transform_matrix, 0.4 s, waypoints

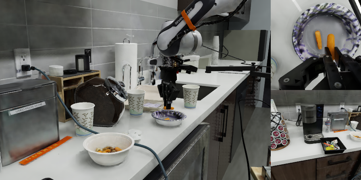R 426 -404 79, 1 0 -100, -60 80 -1, 13. Camera 380 620 372, 17 -96 -21, -98 -18 0
matrix: -0.803 -0.595 0.013 0.426 -0.595 0.804 0.001 -0.404 -0.011 -0.007 -1.000 0.079; gripper: 0.013

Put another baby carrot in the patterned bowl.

matrix: -0.814 -0.581 -0.003 0.430 -0.581 0.814 0.006 -0.408 -0.001 0.006 -1.000 0.075; gripper: 0.000
